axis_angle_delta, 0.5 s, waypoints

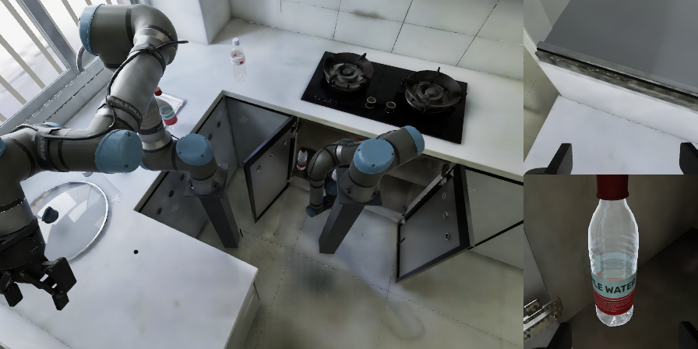R 470 -194 129, 79 37 -49, 42 -91 -1, 88. L -530 435 1175, -57 0 -82, 0 100 0, 87. Camera -563 1 1723, 52 7 -85, 7 -100 -4

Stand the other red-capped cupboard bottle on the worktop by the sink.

right position: 0.4 0.1 1.0; rotation: 0.01 -0.30 0.95 5.6; gripper: 8.7
left position: 0.0 0.0 0.0; gripper: 8.7
